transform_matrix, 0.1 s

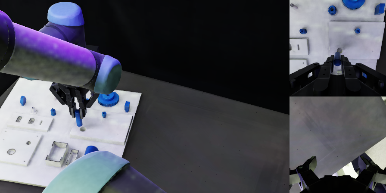R 328 -248 311, -1 1 -100, -67 -75 0, 85. L 461 321 90, 0 0 -100, 16 -99 0, 15. Camera -317 -148 911, 71 26 -66, 34 -94 0
right matrix: 0.745 -0.667 -0.014 0.328 -0.667 -0.745 0.008 -0.248 -0.016 0.004 -1.000 0.311; gripper: 0.085
left matrix: 0.987 0.162 0.000 0.461 0.162 -0.987 -0.002 0.321 -0.001 0.002 -1.000 0.090; gripper: 0.015

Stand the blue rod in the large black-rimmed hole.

right matrix: 0.745 -0.667 -0.015 0.328 -0.667 -0.745 0.008 -0.248 -0.016 0.004 -1.000 0.311
left matrix: 0.987 0.162 0.000 0.409 0.162 -0.987 -0.002 0.373 0.000 0.002 -1.000 0.090; gripper: 0.000
